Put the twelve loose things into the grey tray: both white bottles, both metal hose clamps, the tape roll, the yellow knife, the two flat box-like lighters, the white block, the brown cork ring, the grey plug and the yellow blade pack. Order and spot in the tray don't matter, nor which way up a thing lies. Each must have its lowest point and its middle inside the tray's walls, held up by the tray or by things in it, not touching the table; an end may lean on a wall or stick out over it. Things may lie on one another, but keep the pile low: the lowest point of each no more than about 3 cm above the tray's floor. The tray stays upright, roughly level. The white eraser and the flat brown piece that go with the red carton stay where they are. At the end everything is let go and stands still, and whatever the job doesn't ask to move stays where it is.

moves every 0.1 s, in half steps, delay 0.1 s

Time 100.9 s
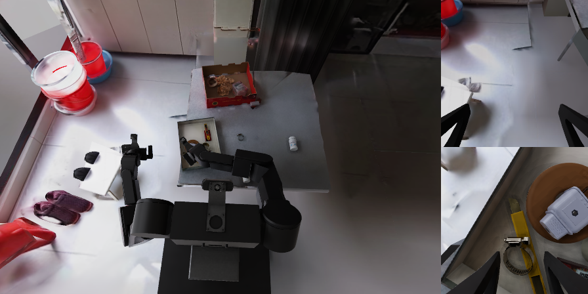C563 R468806396477594526574500568047e553751367 L405789406501562578600502497099e407784294

R492502496
R494502496
R498504498
hold
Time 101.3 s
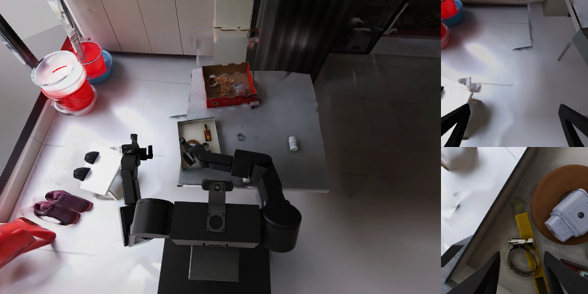C563 R467806396477594525573500568047e552751367 L405789406501562578600502497099e407784294

hold
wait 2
R506466504
R512432507
R525420523502504502500
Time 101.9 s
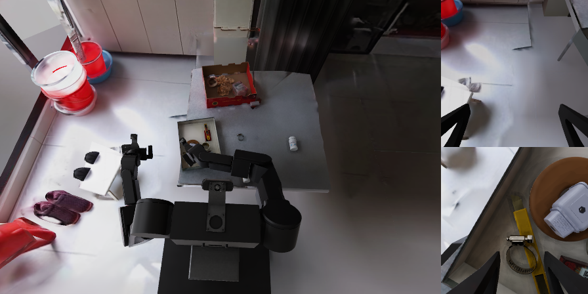C563 R468806395479595523574500567047e553751367 L405789406501562578600502497099e407784294

R544424540506508504500
R562454545504512504500
R570474541502512502500
R566482539502512502500
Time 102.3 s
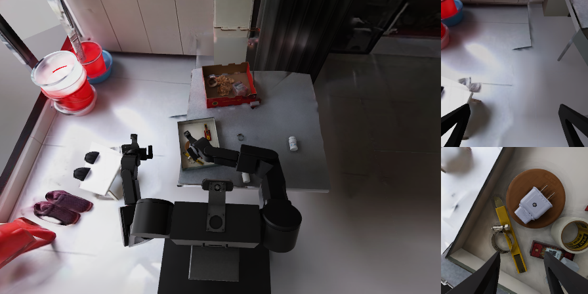C563 R476797399479595525577500564047e559746369 L405789406501562578600502497099e407784294

R560482537502512502500e550476504
R562484539502512502507e550474504
R568482547506512500507
R572490541502512500508
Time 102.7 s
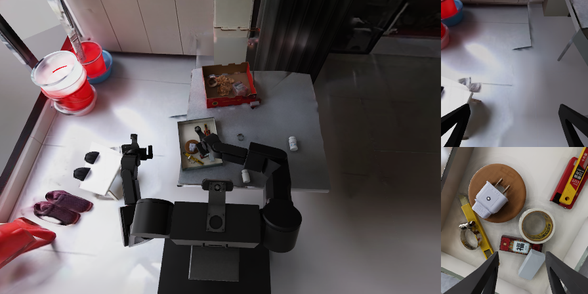C563 R487797406481595527582500557052e568744369 L405789406501562578600502497099e407784294

R570490539502512502505
R568486545504514502506
R570490543502514502500
R570490541502512502506
